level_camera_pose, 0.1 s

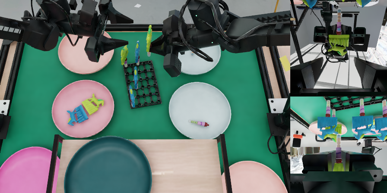R 21 586 403, -87 49 12, -12 2 -99, 10. L -47 527 414, 99 0 -17, 17 0 99, 67. Camera 749, 0 92 39, 100 0 0
R505646351413549512488502401010 L488632353599500483517500599067

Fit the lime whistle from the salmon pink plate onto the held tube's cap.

R502660353414549514484501401000 L488632353599500483517500599068
